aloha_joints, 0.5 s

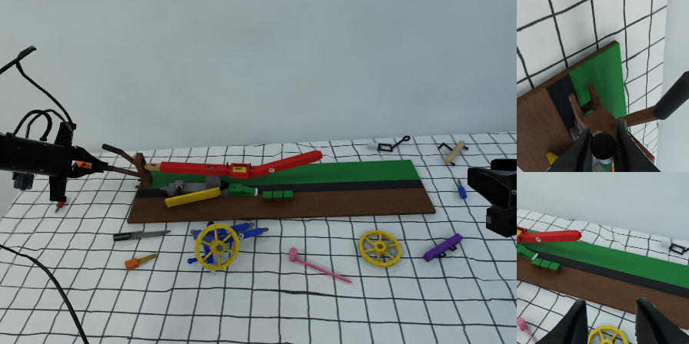R joints 18 39 -41 2 30 -1, 241 -209 291, 86 30 -42, 33 -94 1, 26. L joints 27 114 -83 -53 54 -19, 470 371 114, 54 -43 -72, 77 -11 63, 11. Camera -9 26 550, 72 3 -70, 0 -100 -5
[0.474, 1.987, -1.447, -0.932, 0.940, -0.330, 0.11, 0.320, 0.688, -0.714, 0.032, 0.526, -0.026, 0.26]

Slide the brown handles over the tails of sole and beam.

[0.481, 2.011, -1.462, -0.924, 0.962, -0.320, 0.00, 0.320, 0.688, -0.714, 0.032, 0.526, -0.026, 0.27]
